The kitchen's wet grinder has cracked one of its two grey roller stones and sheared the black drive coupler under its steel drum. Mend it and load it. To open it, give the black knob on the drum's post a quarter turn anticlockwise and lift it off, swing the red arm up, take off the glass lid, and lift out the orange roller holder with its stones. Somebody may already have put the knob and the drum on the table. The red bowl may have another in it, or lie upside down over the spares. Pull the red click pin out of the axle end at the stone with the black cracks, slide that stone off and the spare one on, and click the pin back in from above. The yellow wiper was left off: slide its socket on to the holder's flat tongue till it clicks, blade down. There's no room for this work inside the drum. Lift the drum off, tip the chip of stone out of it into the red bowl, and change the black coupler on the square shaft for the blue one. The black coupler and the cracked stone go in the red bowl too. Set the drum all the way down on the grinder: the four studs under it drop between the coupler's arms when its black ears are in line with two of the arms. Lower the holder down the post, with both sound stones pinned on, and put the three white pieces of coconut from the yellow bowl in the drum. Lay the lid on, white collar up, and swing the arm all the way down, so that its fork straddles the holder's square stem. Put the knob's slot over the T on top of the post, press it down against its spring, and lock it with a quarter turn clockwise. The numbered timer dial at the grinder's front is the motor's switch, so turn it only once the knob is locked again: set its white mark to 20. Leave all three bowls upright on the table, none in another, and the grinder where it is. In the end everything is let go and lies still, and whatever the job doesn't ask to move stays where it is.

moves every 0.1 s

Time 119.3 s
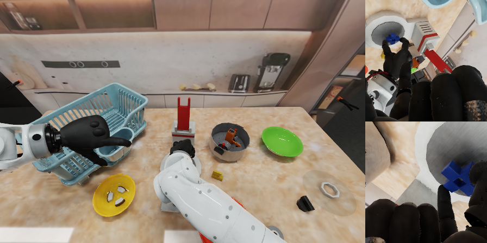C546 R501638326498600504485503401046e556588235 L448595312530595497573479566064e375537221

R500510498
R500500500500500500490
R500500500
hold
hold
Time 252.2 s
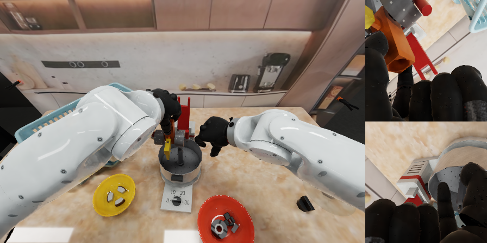C546 R525609321492599488551494414035e604557240 L493583325521598497511500599025e413569253

R524506496e511500484 L520502505
R523506495500503500500 L510513503500500499490
R529507494501503499500 L505524502
R537509494501504498500 L506530499
R524506496 L505520499
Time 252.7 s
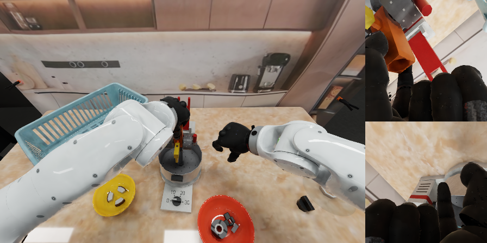C546 R539613319492599489546494411035e611555231 L498591326522597497511500599025e417571253

R524506496500503499500 L502508499
R530507496501503500500
R537510495501504499500
R525507496500503499500
R525507496500503499500
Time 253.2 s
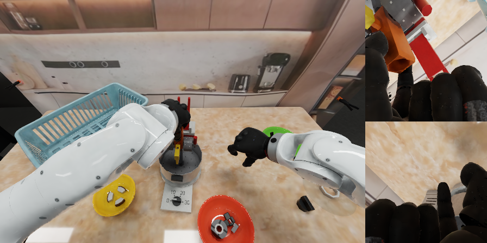C546 R552616317493599491542495409035e616550224 L498593326522597497511501599025e417572252

R531507495501504499500
R539509494501505498500
R525506496
R526507496500503499500
R531507496500503499500
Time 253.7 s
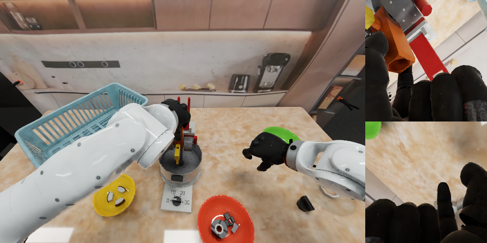C546 R567620314493600493537496407035e619545218 L498592326522597497511500599025e417572252

R539509495500504498500
R525506496
R526506495500503499500
R531507495501504500500
R539509493501505498500
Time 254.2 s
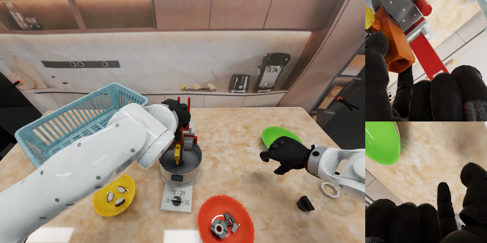C546 R582623313494600495531497405035e622539214 L498592326522597497511500599025e417572252

R527508494500503498500
R526507494499503499500
R531507494500503499500
R539508493500504498500
R526506495500503499500
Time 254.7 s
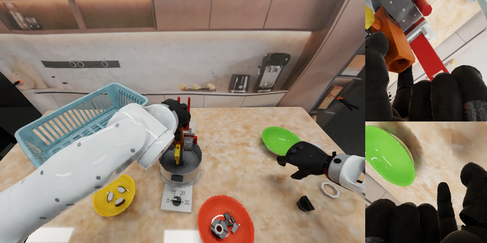C546 R597626310496600496526497403035e623536211 L498592326522597497511500599025e417572252

R526506495500503499500
R532507494500504499500
R540509492500505498500
R526506494
R526506494500503499500
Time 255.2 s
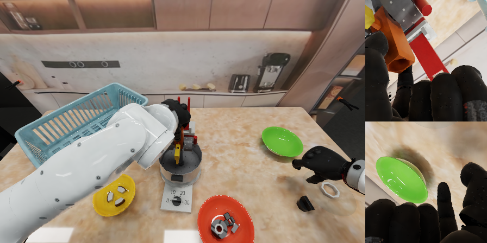C546 R609628308497600497521498402035e623534210 L498592326522597497511500599025e417572252

R532507494501503499500
R540509492500504498500
R527506494499503499500
R526505495500503499500
R531506495501503499500
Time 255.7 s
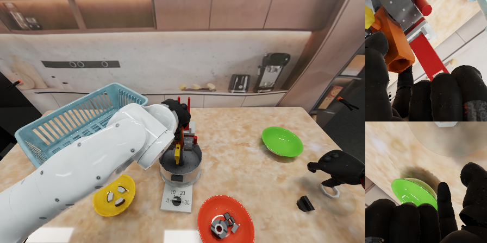C546 R625631306498600499515499401035e623534210 L498592326522597497511500599025e417572252

R535509493500504499500
R525507494500503499500
R520505495500503499500
R518505496
R518505496500502500500
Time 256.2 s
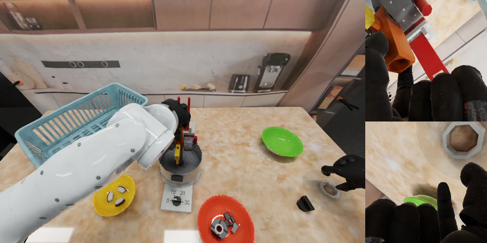C546 R636633304499600500511500401035e623536210 L498592326522597497511500599025e417572252

R515504496
R512503497
R509503497500501499500e499507498
R508503498
R507502499
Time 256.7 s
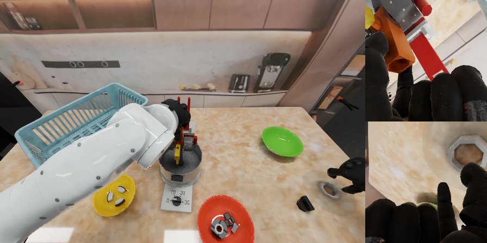C546 R642635303500600500509500400035e622538210 L499592326522597497511500599025e417572252

R508501499500501500500
R508501499
R505500500
R502499501
hold
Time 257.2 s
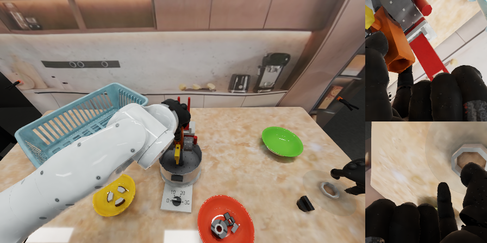C546 R645636302500600499508499400035e622539210 L499592326522597497511500599025e417572252

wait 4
L501502500500501500490
L502505499
L502507499500502501490
L501507500
L499506500
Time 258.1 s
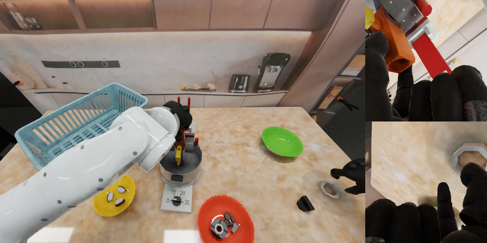C546 R645635302500600500508500400035e622539210 L500594326522598497513500599025e417572252

L499506500
L499506500
L498506501
L498506500
L498507500
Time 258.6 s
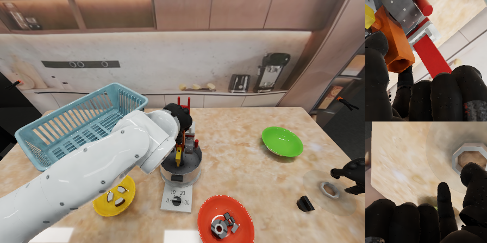C546 R645635302500600500508500400035e622539210 L500597326522598497514500599025e417573251

L498507500
L498507501
L498507501
L498507501
L498506501
